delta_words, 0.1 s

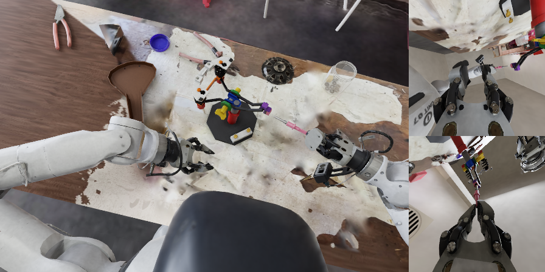R 285 637 222, -82 11 56, -54 -50 -68, 3. L 13 686 164, 80 59 -3, 19 -20 96, 28. Camera 868, 0 95 32, 100 0 0

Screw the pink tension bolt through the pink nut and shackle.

R left 1 down 2 away 7 tipleft 1 close 3 L tipaway 0 open 1
